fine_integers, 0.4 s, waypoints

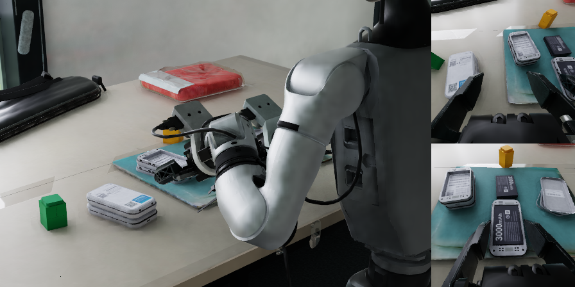R 282 7 26, 81 1 -59, 2 -100 1, 57. L 276 161 56, 83 0 -55, 0 -100 0, 74. Camera -626 849 550, 71 -60 -37, -65 -76 0
28248,710,2617,-27979,-300,-14268,5734,27600,16102,5578,-27673,-68,-14859,7437

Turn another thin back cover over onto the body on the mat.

28347,686,3883,-27931,-289,-14351,5694,27609,16116,5591,-27676,-72,-14839,7484
